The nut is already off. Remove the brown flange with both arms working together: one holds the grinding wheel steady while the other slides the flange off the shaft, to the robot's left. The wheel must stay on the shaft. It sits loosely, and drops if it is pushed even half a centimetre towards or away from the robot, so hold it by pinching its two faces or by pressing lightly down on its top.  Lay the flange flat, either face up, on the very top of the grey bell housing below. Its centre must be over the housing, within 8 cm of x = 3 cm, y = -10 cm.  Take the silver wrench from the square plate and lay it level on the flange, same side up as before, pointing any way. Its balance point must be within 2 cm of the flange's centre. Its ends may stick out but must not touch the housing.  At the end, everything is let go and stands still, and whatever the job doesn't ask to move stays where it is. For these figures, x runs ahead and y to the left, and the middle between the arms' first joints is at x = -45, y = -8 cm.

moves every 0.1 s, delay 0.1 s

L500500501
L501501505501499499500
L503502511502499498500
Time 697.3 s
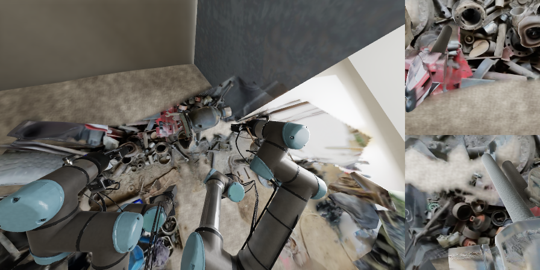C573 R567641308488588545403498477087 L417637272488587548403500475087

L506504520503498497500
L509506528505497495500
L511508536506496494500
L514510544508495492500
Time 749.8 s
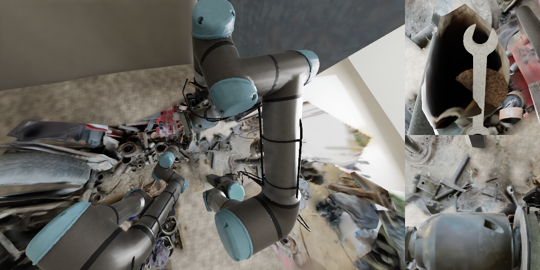C573 R516612316509600504407510464087 L482724302515583554404500528087

done
